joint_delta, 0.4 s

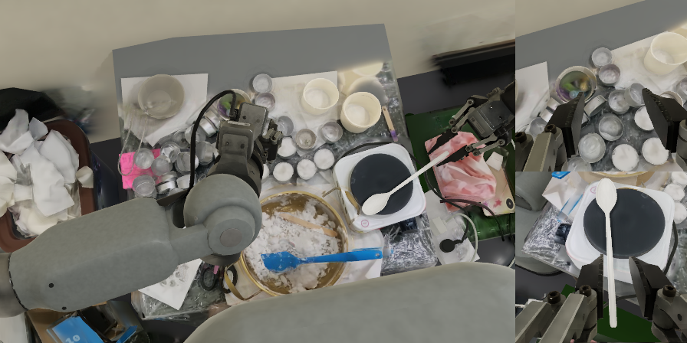R joints -38 24 -13 77 21 27 -87, 308 -304 122, -27 64 -72, 92 39 0, 25. L joints 24 -55 53 -119 -84 20 -68, 413 -13 143, 61 -23 -76, -35 -94 0, 49. Camera 104 35 1059, 24 -4 -97, -17 -99 0

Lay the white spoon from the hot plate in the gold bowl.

R537501457489503510498499 L500500500500500500500501
